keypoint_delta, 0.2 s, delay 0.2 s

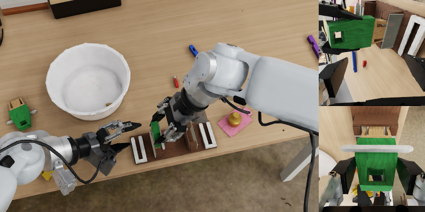R -12 915 384, -49 87 -10, 22 1 -98, 52. L -66 926 385, 76 50 42, -40 86 -31, 80. Camera 1010, 0 89 45, 100 0 0

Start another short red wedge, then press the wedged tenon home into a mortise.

R502510500508500462490499541 L500500500498504498501496501
